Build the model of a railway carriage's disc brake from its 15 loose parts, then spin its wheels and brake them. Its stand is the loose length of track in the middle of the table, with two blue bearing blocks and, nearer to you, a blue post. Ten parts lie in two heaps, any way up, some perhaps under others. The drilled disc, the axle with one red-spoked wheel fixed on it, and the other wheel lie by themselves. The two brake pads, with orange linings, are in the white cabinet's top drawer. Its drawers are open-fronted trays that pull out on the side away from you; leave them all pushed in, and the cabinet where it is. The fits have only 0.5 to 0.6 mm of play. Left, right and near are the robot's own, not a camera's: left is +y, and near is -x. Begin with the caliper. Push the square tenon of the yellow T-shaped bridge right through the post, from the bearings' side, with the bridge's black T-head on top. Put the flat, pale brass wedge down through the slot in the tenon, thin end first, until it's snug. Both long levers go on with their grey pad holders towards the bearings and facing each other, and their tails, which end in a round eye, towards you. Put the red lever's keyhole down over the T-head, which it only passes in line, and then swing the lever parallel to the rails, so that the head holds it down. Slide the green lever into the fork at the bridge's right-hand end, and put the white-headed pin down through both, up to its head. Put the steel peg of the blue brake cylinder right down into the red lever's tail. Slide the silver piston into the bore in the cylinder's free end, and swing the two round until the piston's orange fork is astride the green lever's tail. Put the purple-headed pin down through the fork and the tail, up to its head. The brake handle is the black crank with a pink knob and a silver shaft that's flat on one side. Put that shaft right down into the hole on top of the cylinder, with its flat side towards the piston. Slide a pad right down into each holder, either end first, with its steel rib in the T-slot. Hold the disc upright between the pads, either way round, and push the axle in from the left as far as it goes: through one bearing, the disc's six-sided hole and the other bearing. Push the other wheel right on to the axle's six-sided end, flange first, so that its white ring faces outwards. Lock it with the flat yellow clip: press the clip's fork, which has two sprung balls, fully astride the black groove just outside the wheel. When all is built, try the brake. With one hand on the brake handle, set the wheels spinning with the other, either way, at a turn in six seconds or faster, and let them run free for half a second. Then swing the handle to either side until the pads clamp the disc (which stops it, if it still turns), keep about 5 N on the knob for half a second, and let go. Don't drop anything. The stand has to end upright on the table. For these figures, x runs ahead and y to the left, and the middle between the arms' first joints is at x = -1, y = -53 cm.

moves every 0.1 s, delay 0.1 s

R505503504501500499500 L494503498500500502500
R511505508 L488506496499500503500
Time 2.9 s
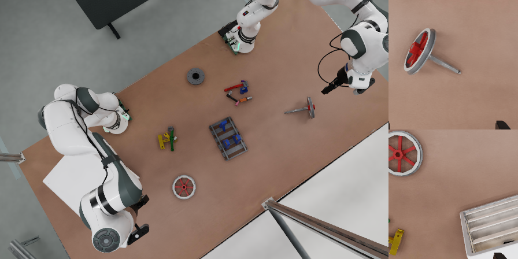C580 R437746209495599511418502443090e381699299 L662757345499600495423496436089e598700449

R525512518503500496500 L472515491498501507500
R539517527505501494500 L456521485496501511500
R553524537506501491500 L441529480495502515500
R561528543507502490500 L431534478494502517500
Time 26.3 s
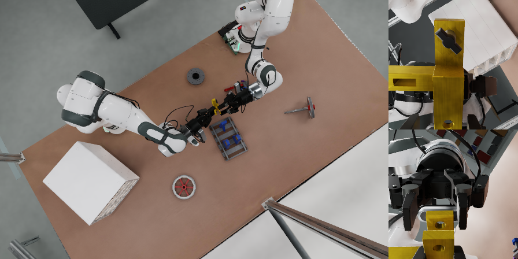C580 R526787327574506567529587459025e393700310 L530782320413508451531586460045e587700445

L499503496
hold
hold
L501498502
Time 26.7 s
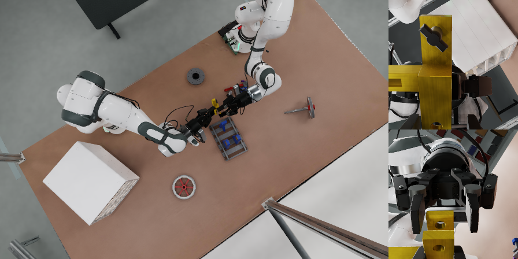C580 R526787327574506567529587459025e393700310 L530783318413508451531586459045e587701442

L501498503
L501498503
L501498503500500500460
L501498503500500500460
L501498503500500500460
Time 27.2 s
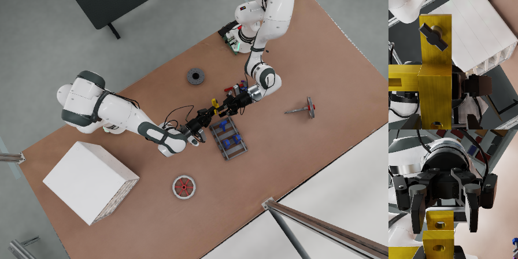C580 R526788326575507566528587459025e393700310 L530783318413508451531586459027e587701442

R500498501 L501499503500500500474
R500498502 L501499503500500500475
R500498502 L501499503500500500475
R500498502 L501499503500500500475
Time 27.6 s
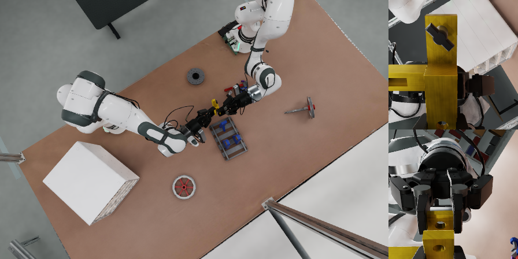C580 R526788326575507566528587459025e393700310 L530783318413508451531586459025e587700442

R500498502 L501499503
R500498502 L501500502
R500498501 L501500502
L501500502
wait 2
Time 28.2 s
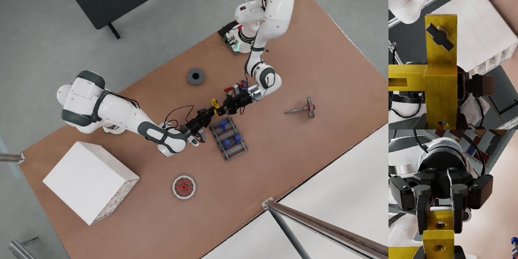C580 R526787327574507567528587459025e393700310 L530782319413508451531586459025e587700443

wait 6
R500499499500500500522
R500499499500500500522
R501500499500500500522
R501503498499501501512
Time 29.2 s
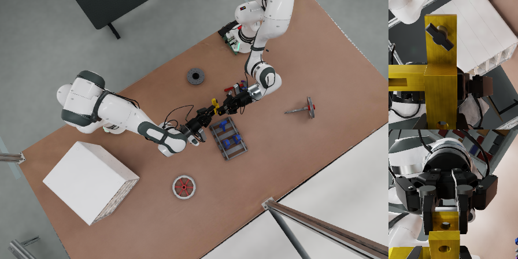C580 R526786327574505567530587461046e393700310 L530784320413508451531586460025e587700443

R500507496 L498497498
R499507496 L497496497
R495506493 L497496497
R491506491 L497496497
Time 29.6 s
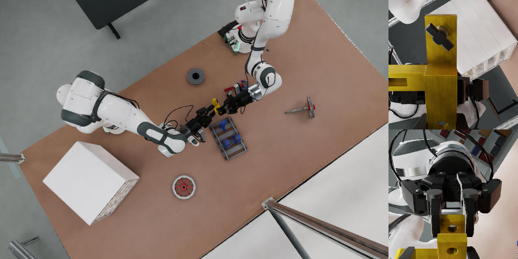C580 R526785326574505567530587460047e393700310 L531784320413508451531586460025e587700443

R483506485 L498501495498500495490
R474506482 L499505493497501491490
R467511477497499502500 L502518488496503480490
R464516475495499502500 L503529485494505471490
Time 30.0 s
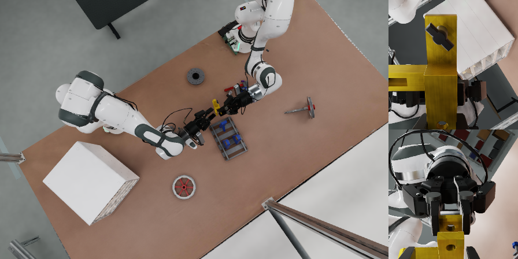C580 R522785320575505566530586459047e391700310 L531785318414513450537583458025e587700443

R468531475490500501500 L506540478492509460490
R474544477485500500500 L507547473491512454490
R482563481478499498500 L507552468491516451490
R490579481473499498500 L507556463492519451490
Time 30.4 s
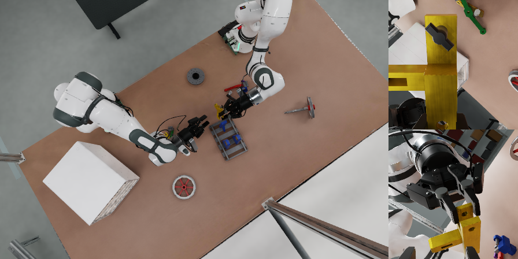C580 R514795311577513563531579447047e391700308 L535798314426552458566550444025e585702439

R497591481470498499500 L507560460495523452490
R501599481469497499500 L508561457497525454490
R503595482471496500500 L509561456500527456490
R506588484474496500500 L511561455501528458490
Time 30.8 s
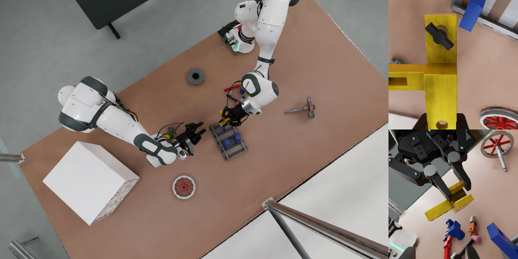C580 R512815306577526558533562429047e396702304 L538812308447580472566519427025e583706430

R508571488480497500500 L510555458503526464490
R509556491484497500500 L507550463504523470490
R508539495489499501500 L505542472504516480490
R508527498493500501500 L504535478503511486490
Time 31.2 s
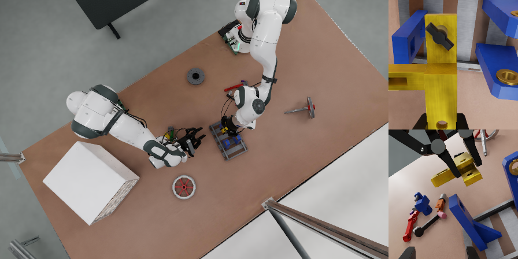C580 R512829302576534556536550421047e403706299 L541825299471594485549501413025e580714418

R506519500495500501500 L504533486502506492490
R505517500496500501500 L504533490502503495490
R504517500496501501500 L503532493501501496490
R504517500496501502500 L503531493501501497490
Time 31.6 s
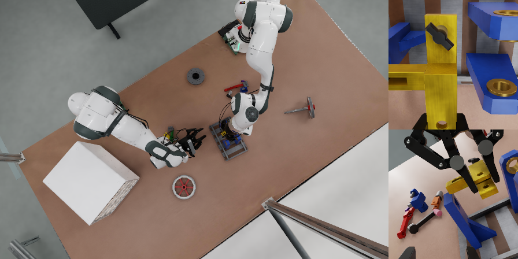C580 R513830302576535555536548420047e405707298 L541833298474596488546501411025e578719412

R503516501497500502500 L502526492500501497490
R503512501 L502525493500502497490
R503507499 L501520493499502497490
R502503498 L500515493499502497490
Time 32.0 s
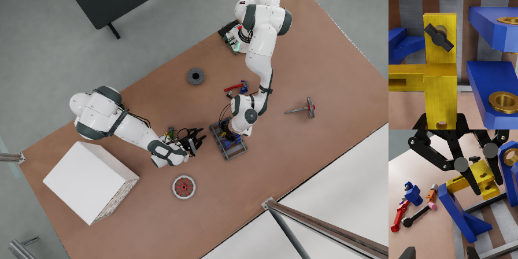C580 R514834302575538554535547419047e407708298 L542837298475596489547502412025e578721410

R501500498 L500511493499502497490
R500498499 L500509493499502497490
R499497500 L501509493499502497490
R499497501 L501509493499502497490
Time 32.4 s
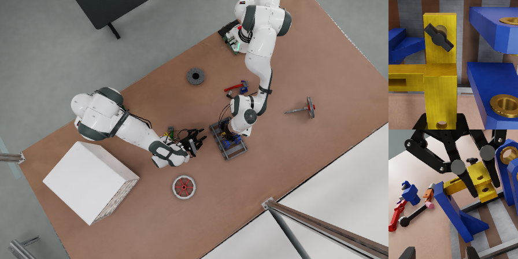C580 R514835302575538554535546419047e408709298 L541838298475596489546501411025e577722410

R498497501 L501509493
R498497501 L500507494
R498497501 L500505496
R498497501 L500501498
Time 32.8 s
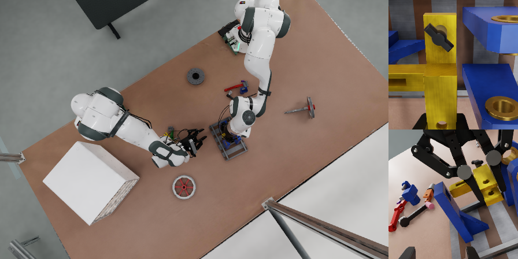C580 R514835302575538554535546419047e408709298 L541840296477597488544500410025e577723408

R498497501
R498497501 L501498501
R498497501 L501498502
R498497501 L501498503
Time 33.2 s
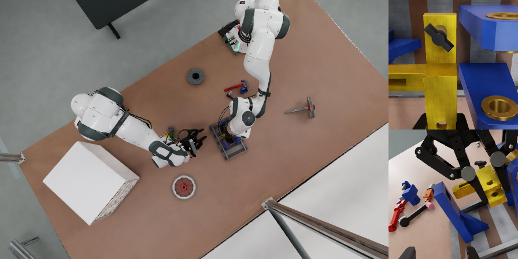C580 R514835302575538554535546419047e407709298 L542840295477597488545499411025e577724408

R498497501 L500498503
R498498501 L500498503
R498499501 L500498503
R498499501 L500498503
L500498503
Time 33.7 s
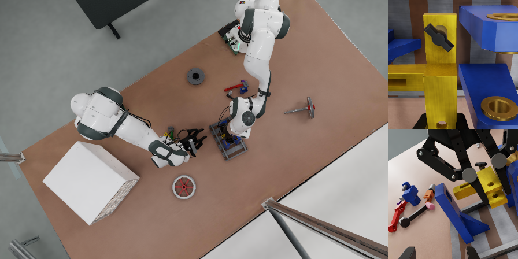C580 R514834302575538554535546419047e407709298 L542840295477597488545500411025e577724408

L500499503
L500499503
L500499503
L500499503
L500498503499500501490
L500497504498500501490
L499497506497500502490
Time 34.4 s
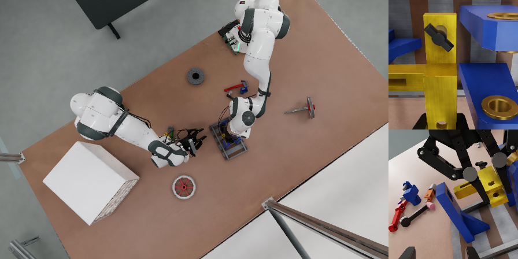C580 R514834302575538554535546419047e407709298 L542840296477597488545499411025e577723408

L498497506496500503490
L497498506497500503490
L497499505498500503490
L497499503498500503490
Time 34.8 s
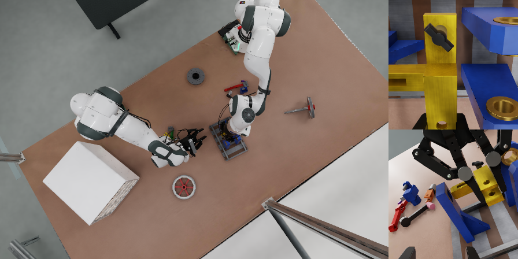C580 R514834302575538554535546419047e407709298 L542840297478596485545497411025e577721410

L497499501499500503490
L497499500499500503490
L497499499499500503490
L497499499499500503490
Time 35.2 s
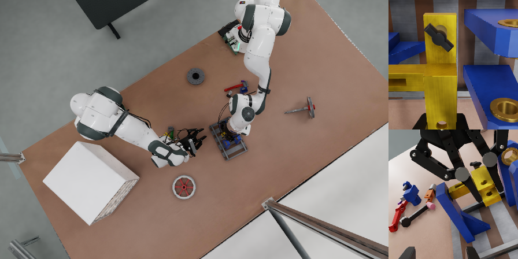C580 R514834302575538554535547419047e407709298 L542840298478596485546497411025e577721410

L497499499499500503490
hold
hold
hold
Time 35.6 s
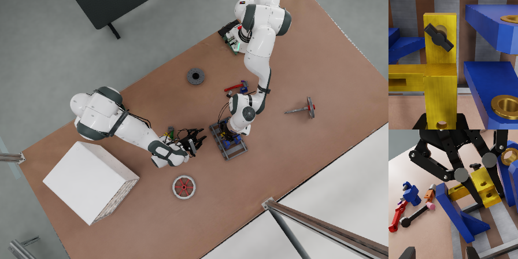C580 R514834302575538554535547419047e407709298 L541839297476596484546497411025e577721410

hold
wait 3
L499500502
L499501503
L497500506
